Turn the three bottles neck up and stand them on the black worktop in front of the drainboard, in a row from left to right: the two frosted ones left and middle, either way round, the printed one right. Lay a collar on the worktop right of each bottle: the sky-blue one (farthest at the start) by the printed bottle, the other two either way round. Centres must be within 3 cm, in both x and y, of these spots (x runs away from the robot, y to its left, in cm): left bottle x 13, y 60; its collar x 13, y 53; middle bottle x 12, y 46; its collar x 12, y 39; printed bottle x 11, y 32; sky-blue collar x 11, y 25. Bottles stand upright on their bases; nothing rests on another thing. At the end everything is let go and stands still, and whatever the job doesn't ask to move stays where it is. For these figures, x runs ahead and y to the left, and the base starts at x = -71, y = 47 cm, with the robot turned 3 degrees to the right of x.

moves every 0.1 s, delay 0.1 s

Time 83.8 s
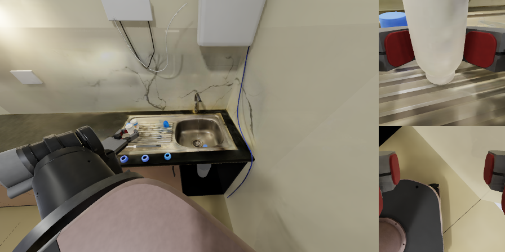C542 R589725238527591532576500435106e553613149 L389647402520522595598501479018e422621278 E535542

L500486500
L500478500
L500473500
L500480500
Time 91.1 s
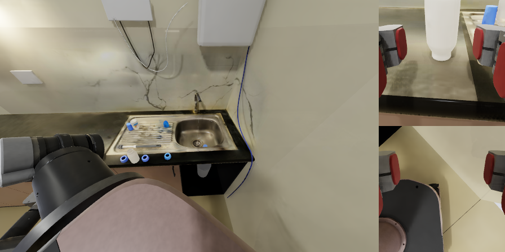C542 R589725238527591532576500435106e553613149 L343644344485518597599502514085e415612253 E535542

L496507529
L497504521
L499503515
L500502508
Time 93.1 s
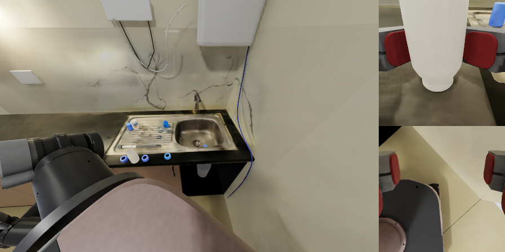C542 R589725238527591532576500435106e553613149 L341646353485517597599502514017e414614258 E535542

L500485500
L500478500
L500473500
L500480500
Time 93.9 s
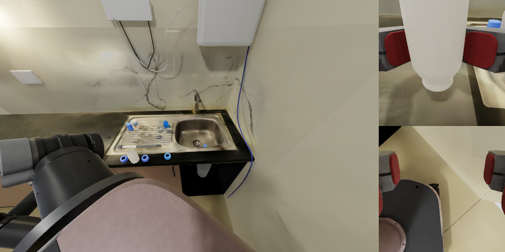C542 R589725238527591532576500435106e553613149 L342634353486518597599502514017e415613255 E535542

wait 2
L502501499501500497490
L504500499503500494490
L515500496509498480490
L525500493514497466490
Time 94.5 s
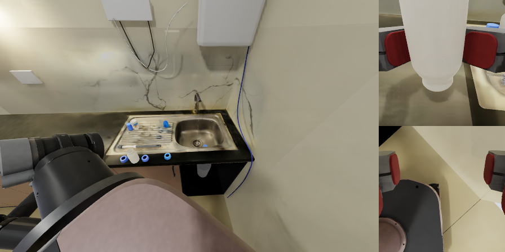C542 R589725238527591532576500435106e553613149 L346633352487511599596478515017e417613254 E535542

L528500491515498456490
L528500491515499451490
L522501493512499450490
L518501495509500449490
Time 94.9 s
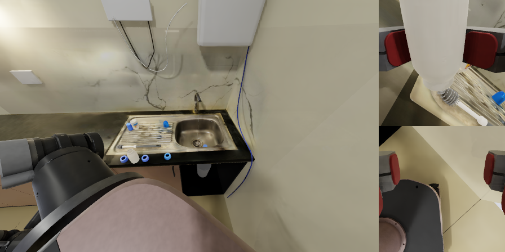C542 R589725238527591532576500435106e553613149 L357633349489499599554416505017e422612252 E535542

L516501495508502450490
L515501496508502450490
L514502496507502449490
L515502496507503449490
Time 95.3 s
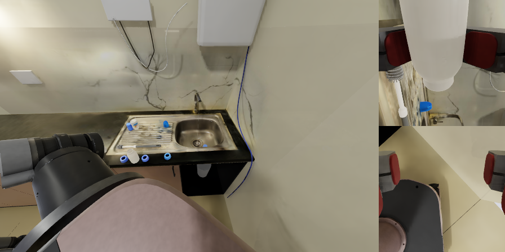C542 R583727240527591531575500434106e547615151 L359634351491496599486401494017e420612253 E535542

L514500496507503450490
L515501496506504450490
L517503496507505449490
L517505496508505449490
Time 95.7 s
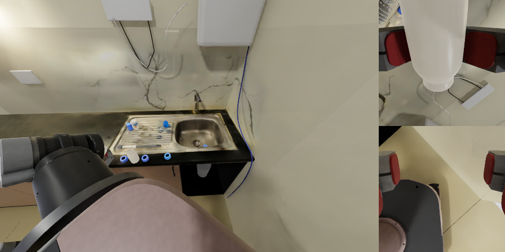C542 R583727240527591531575500434106e547615151 L366635349492493599419442489017e421610250 E535542

L519512498508506456490e493505506
L521517500509507462490e485511513
L514516502506505477490
L505516501502502490490
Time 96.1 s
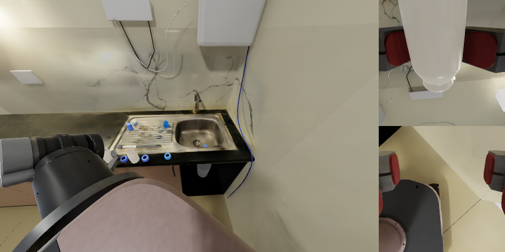C542 R583727240527591531575500434106e547615151 L373642348495486599400495494017e417611252 E535542

L502509500501501496540
L500504500500500500540
L500501500500500501540
L500500501500500500540
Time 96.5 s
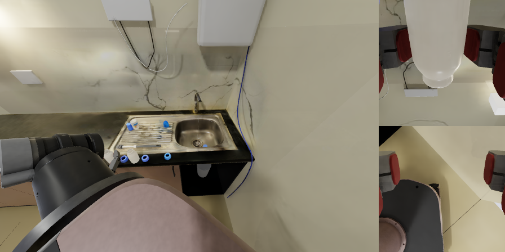C542 R583727240527591531575500434106e547615151 L373643348495485599400497495072e414613254 E535542

L500500501500500500540
L500500500500500500523
L500500500500500500508
hold
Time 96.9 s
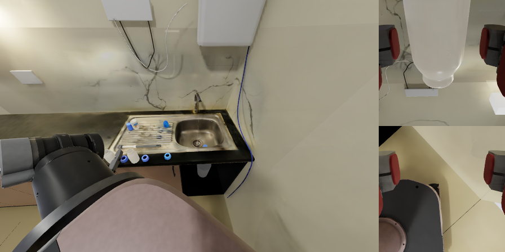C542 R583727240527591531575500434106e547615151 L373643349495485599400497495106e414612254 E535542

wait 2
L500497501
L500494503500501500500
L502477510499505499500
L503461517499508499500
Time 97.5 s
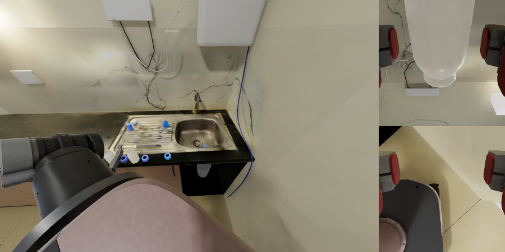C542 R583727240527591531575500434106e547615151 L374635352500486599400498500106e416610251 E535542

L503452522498508502500
L500449526497508503500
L498455534496505510500
L491466539494501515500e494499498
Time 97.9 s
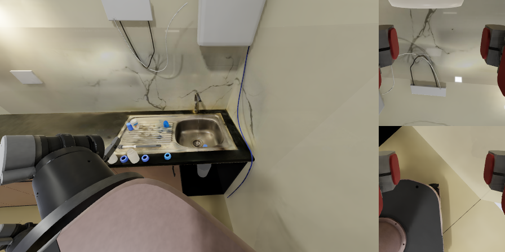C542 R583727240527591531575500434106e547615151 L373618363508491599401492508106e416607247 E535542

L489481548494499522500e489506507
L487493555494497529500
L488499559493498531500
L488501561492500532500
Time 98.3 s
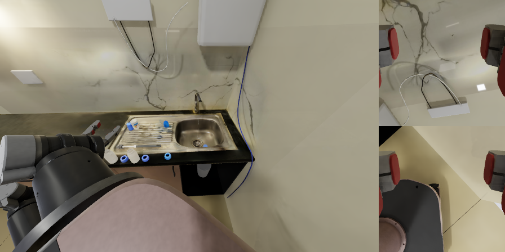C542 R583727240527591531575500434106e547615151 L366614386506505600411455507106e408609250 E535542

L488504561492501532500
L489503562492502533500
L490502562491504532500
L492502562491505531500
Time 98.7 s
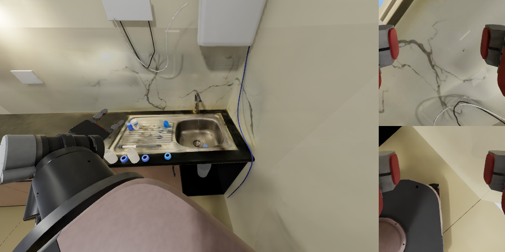C542 R583727240527591531575500434106e547615151 L360616412502520598442420517106e392611263 E535542

L493503556492503534500e481512559
L495502550493502534500e497514558
L502500539493499534500
L508500528493496536500
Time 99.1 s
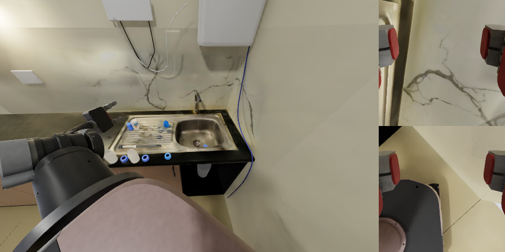C542 R583727240527591531575500434106e547615151 L357618432489530595490405529106e389615285 E535542

L516502523492496535500
L516502520491496535500
L524502506490496532500
L530504492488496530500
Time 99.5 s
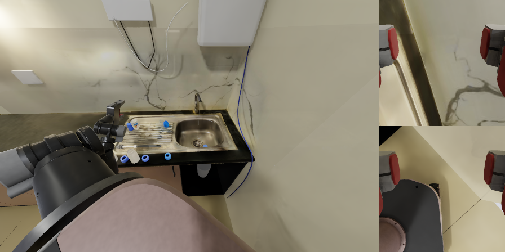C542 R583727240527591531575500434106e547615151 L362619438465531588537418544106e406622298 E535542

L533504483487496528500
L535504479487496527500e551503499
L536505478484496526500e550499501
L537508477482495524500
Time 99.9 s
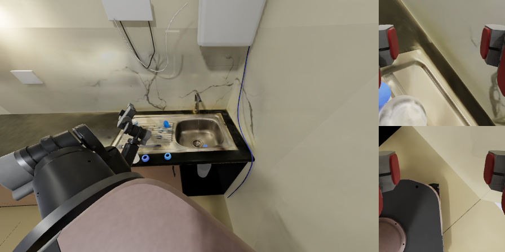C542 R583727240527591531575500434106e547615151 L377621428443530577563457564106e428623300 E535542

L536506478484495522500
L536510477483495520500
L536520474487494516500
L538532471491494511500
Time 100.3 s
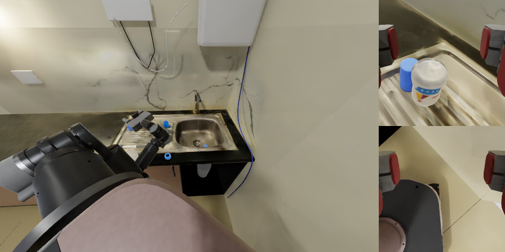C542 R583727240527591531575500434106e547615151 L390625418430528566565487575106e440621301 E535542

L535532474493495509500e511497501
L530531476494495507500e509496508
L519518486497497504500
L510508494498499502500
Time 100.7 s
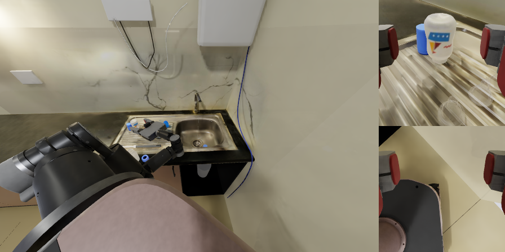C542 R583727240527591531575500434106e547615151 L402639408423526558560501580106e445620302 E535542

L504503498
Le496502503
Le495502503
hold
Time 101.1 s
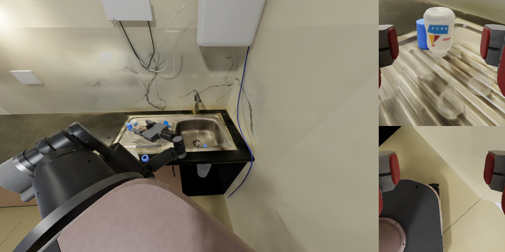C542 R583727240527591531575500434106e547615151 L403638408422525558560502580106e446619303 E535542

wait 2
L497501501
L495503502
L486510508500500500493
L476516515501500499493
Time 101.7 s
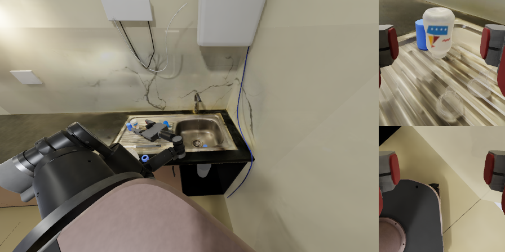C542 R583727240527591531575500434106e547615151 L401640410423526558560501580097e443620304 E535542

L471516517500500500487e476505512
L469516518500500501488e476504514
L473511516
L480507513
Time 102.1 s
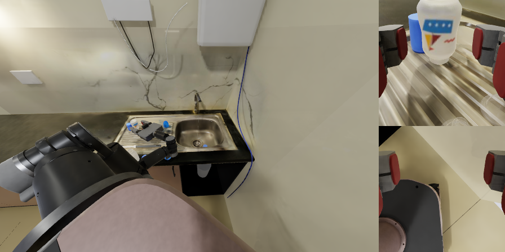C542 R583727240527591531575500434106e547615151 L388647418423525558560501580086e435621308 E535542

L488504508
L494502503
L498500501500500500487
L499500501500500500487
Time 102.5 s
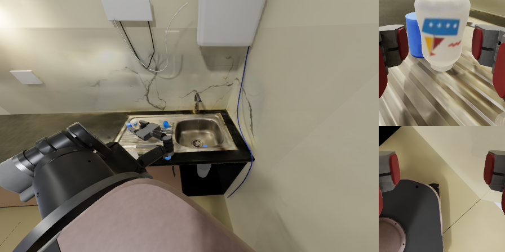C542 R583727240527591531575500434106e547615151 L385648419422525558560501580069e433621309 E535542

L500500500500500500487
L500500500500500500487
L500500500500500500487
L500500500500500500487
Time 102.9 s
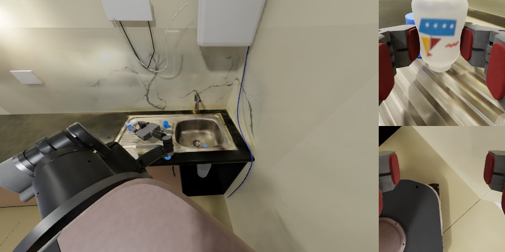C542 R583727240527591531575500434106e547615151 L385648419422525558560501580040e433621309 E535542

L500501500500500500487
L500500500500500500487
L500500500500500500488
L500501500500500500489
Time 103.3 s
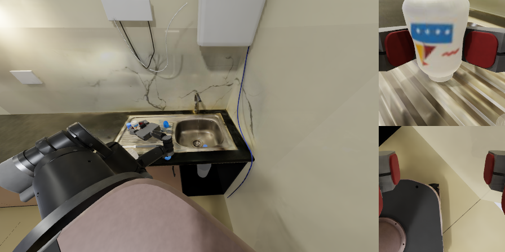C542 R583727240527591531575500434106e547615151 L385648419422525558560501580024e433621309 E535542

L500501500500500500489
L500500500500500500492
L500500500500500500495
L500500500500500500495
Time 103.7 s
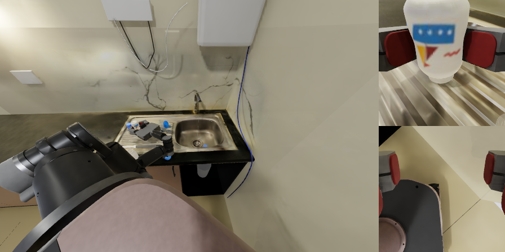C542 R583727240527591531575500434106e547615151 L385648419422525558560501580018e433621309 E535542

L500493500500500500495
L500485500
L500478500
L500473500
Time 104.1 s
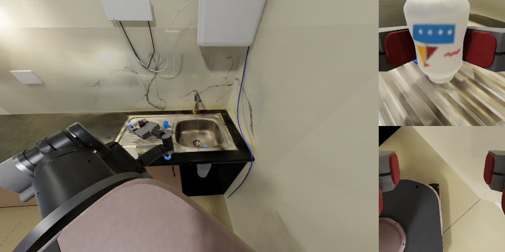C542 R583727240527591531575500434106e547615151 L385641419422525558560501580018e433621310 E535542

L501479500
L501486500
L500494500
hold
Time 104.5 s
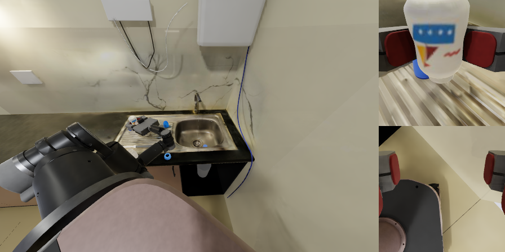C542 R583727240527591531575500434106e547615151 L385636419422525558560501580018e434621310 E535542

hold
hold
L503499499498501502490
L505499497495503504490
L520495487485511515490
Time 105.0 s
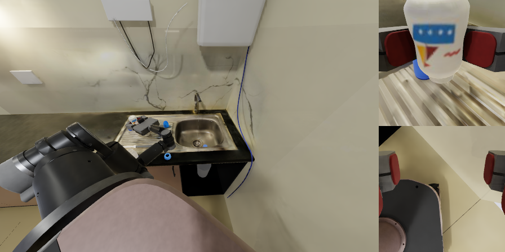C542 R583727240527591531575500434106e547615151 L386635419423525559562505579018e433622307 E535542

L533491478476518526490
L541491471472522533490
L545490467470524539490
L545493464472525543490
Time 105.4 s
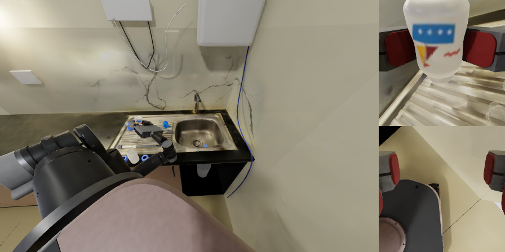C542 R583727240527591531575500434106e547615151 L405629405437514576559573536018e425625289 E535542

L542498461474525544490
L540499458478523546490
L538500457481522548490
L539500457484521550490
